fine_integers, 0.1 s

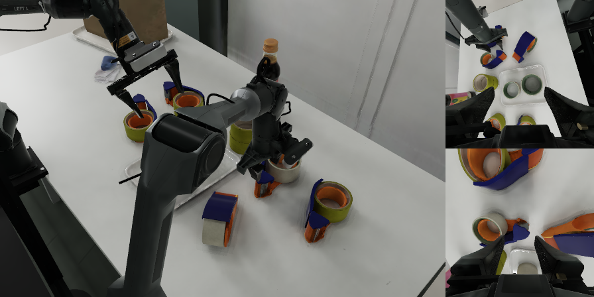R 416 -176 98, 12 4 -99, -99 -7 -12, 58. L 286 36 235, 14 -51 -85, -96 13 -24, 99. Camera -74 -582 749, 48 54 -69, 75 -66 0
41599,-17625,9787,-22177,20661,-944,5831,28573,3568,23503,17913,-21824,7406,9932

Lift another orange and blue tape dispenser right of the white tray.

41689,-17626,6472,-22498,20984,-289,5844,28581,3564,23513,17913,-21827,7409,9980
